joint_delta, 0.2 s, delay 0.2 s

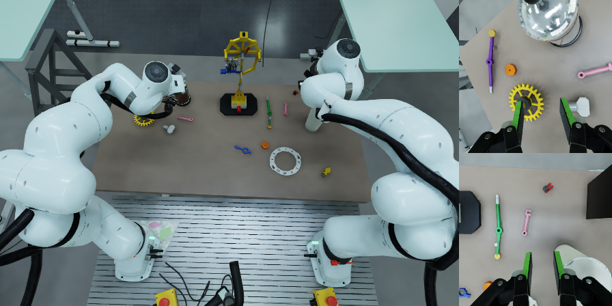R joints -2 -8 14 -126 1 138 9, 575 -291 202, 34 4 -94, 9 -100 0, 32. L joints -35 -10 21 -135 35 142 -8, 550 328 149, 39 22 -89, -38 -84 -38, 51. Camera -143 27 1050, 44 0 -90, 3 -100 1

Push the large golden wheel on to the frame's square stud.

L521591613598174369741499
